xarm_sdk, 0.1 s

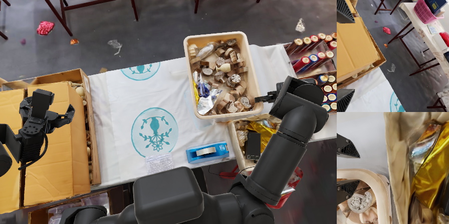R 416 -547 71, 23 16 -96, 4 98 17, 41. L 443 347 406, 74 6 -67, -29 -87 -40, 107. Camera 142 -19 1119, 26 -4 -96, -16 -99 0
right.set_servo_cartesian([416.0, -546.9, 70.7, 169.9, 12.7, 175.2])
right.set_gripper_position(322)
left.set_servo_cartesian([443.1, 346.9, 406.4, -149.3, -38.7, -38.8])
left.set_gripper_position(846)

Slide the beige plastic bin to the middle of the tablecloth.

right.set_servo_cartesian([418.3, -547.1, 68.9, 169.9, 12.8, 175.2])
right.set_gripper_position(0)
left.set_servo_cartesian([443.1, 347.0, 406.4, -149.4, -38.6, -38.8])
left.set_gripper_position(847)
